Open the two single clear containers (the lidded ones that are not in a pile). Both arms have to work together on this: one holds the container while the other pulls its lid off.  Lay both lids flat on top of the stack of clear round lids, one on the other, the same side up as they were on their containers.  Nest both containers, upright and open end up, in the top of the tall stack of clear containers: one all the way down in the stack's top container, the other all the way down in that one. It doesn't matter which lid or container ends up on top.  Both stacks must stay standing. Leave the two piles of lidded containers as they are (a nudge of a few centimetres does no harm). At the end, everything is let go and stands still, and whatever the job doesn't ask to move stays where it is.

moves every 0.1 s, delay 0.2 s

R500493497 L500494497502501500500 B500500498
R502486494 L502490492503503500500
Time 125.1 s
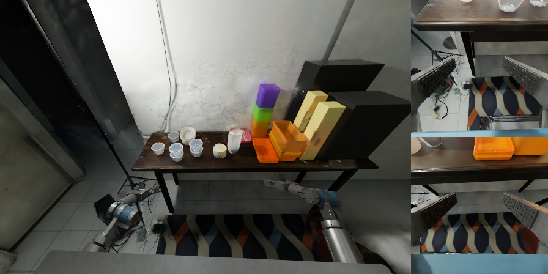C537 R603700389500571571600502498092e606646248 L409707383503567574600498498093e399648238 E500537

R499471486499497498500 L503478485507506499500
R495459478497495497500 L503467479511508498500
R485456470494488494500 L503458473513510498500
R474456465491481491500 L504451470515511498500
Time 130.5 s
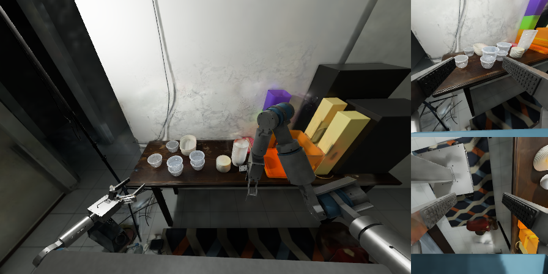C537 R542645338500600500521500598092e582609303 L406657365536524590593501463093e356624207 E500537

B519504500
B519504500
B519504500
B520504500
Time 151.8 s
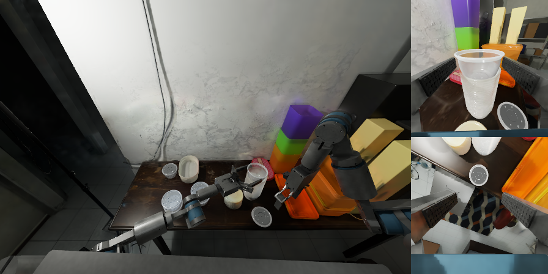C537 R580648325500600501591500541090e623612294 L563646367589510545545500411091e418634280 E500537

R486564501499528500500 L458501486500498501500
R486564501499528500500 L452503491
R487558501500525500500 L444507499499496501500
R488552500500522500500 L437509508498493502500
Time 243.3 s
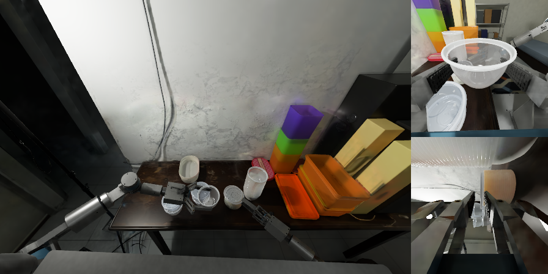C537 R547681349429497571498600502020e578641229 L508657337596526497497500400085e372627280 E500537

R503494496
R501492499e502500490
R500495500e503500493
hold
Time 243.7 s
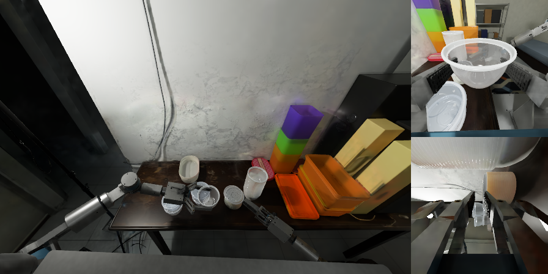C537 R550678347430497571498600502020e579641227 L508657337596526497497500400085e372627280 E500537

hold
hold
R500502501
R499504502
R497502504
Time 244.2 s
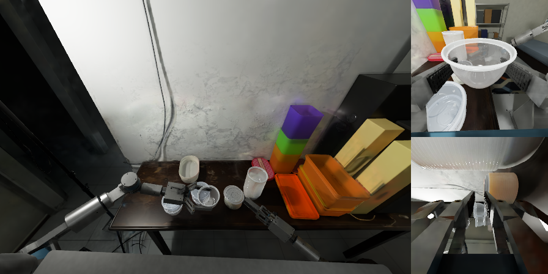C537 R550678347430497571498600502020e580641226 L508657337596526497497500400085e372627279 E500537

R496501505
R496500506
R496500506
R496500505
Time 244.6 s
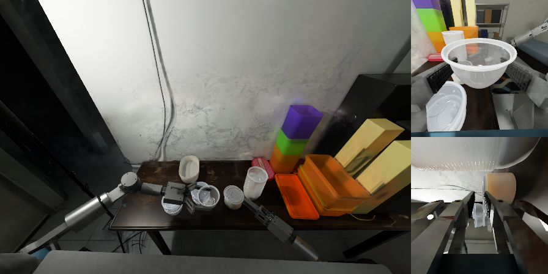C537 R549680349430498571498600501020e580642227 L508657337596526497497500400085e372627279 E500537

R496500505
R503498498
R511496490
R514496487
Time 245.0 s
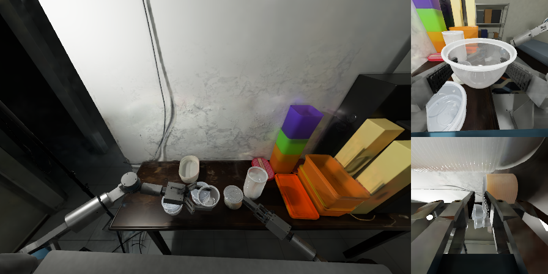C537 R548680350430498571498600501020e580642228 L508657337596526497497500400085e372627279 E500537

R514497486
R508499492
R502500498
hold
